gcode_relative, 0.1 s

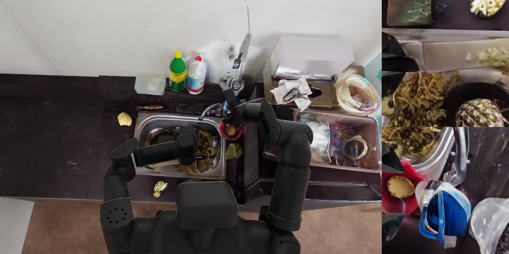R 544 -179 163, 32 -7 -95, 32 -93 17, 62. L 358 38 72, -20 -10 -98, 98 2 -20, 24. Camera 34 34 1329, 37 0 -93, 3 -100 1

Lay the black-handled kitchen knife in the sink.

T1 G91 G1 X0.0 Y0.0 Z0.0 A0.0 B0.0 C0.0 S61.7
T2 G91 G1 X3.1 Y-1.3 Z-23.5 A1.2 B-1.3 C0.3 S9.7
